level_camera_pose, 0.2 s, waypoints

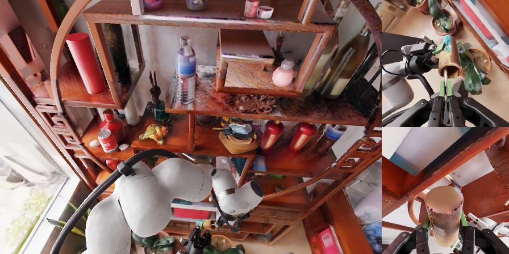R 96 1117 343, 39 -39 84, -77 -63 6, 50. L 150 1021 321, -36 93 -9, 64 31 71, 7. Camera 1099, 1 72 70, 100 -2 0
R524779336539461584423437506050 L538755330464593491564531571007

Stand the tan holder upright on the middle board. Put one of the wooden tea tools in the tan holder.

R524779336539461584423437506010 L538756331466594492565529570000
